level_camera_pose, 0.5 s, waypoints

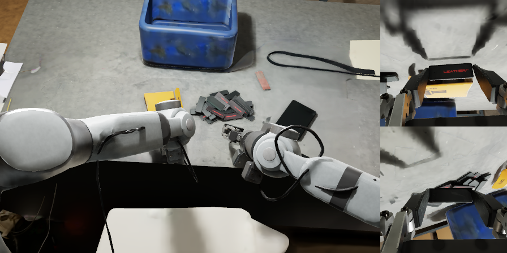R 158 787 509, -16 71 69, -95 -30 9, 62. L -58 825 551, -13 80 59, -98 0 -22, 62. Camera 850, 3 83 55, 100 -4 0
R539697377484571569405470509062 L485706388487580559402500478062

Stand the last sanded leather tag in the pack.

R539697377485571569405470509052 L484709391487580559402500478051
